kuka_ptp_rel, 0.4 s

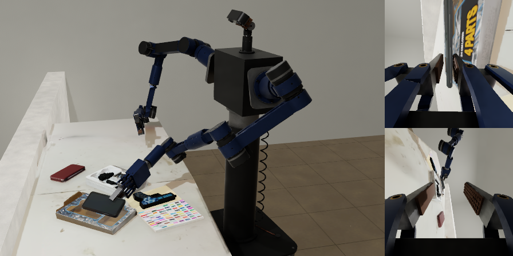R joints -67 29 -77 -144 83 117, 374 -341 136, 27 96 3, 19 -9 98, 53. L joints 29 97 -54 -8 90 -40, 615 204 63, 79 45 -41, -31 -29 -91, 17. Torso joints 60. Base. Head -8 55. Camera 853 1592 853, -35 -87 -34, -93 37 0

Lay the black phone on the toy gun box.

R: GRIP(52.6)
L: PTP_REL {A1 0.05, A2 0.49, A3 0.26, A4 0.23, A5 0.18, A6 -0.10}
L: GRIP(29.8)
